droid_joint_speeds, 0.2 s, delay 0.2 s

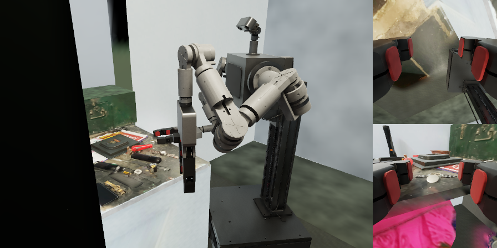R joints -79 57 150 76 -82 -101 -40, 498 -270 27, 98 21 -5, 21 -98 0, 106. L joints -148 -62 126 -112 -73 133 -65, 377 431 149, -1 -1 -100, -2 -100 1, 106. Camera 459 1214 656, -10 -93 -34, -99 10 0

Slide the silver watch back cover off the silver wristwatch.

[0.00, 0.01, 0.00, 0.01, 0.00, 0.00, -0.01, 0.00, 0.00, 0.00, 0.00, 0.00, 0.00, 0.00, 0.00, 0.00]
